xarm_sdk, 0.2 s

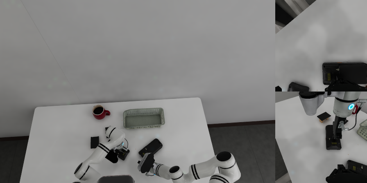R 256 -35 98, 31 48 -82, 84 -55 0, 0. L 346 82 36, 0 -1 -100, 55 83 -1, 0. Camera 71 -19 1275, 49 -1 -87, -3 -100 0
right.set_servo_cartesian([255.8, -34.8, 98.2, -179.8, -35.2, 56.7])
right.set_gripper_position(0)
left.set_servo_cartesian([345.8, 82.1, 35.9, -179.5, 0.2, 146.6])
left.set_gripper_position(0)

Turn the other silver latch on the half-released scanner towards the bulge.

right.set_servo_cartesian([255.6, -34.5, 98.4, -179.8, -35.2, 56.7])
left.set_servo_cartesian([357.4, 73.9, 36.8, -179.6, 0.4, 146.3])
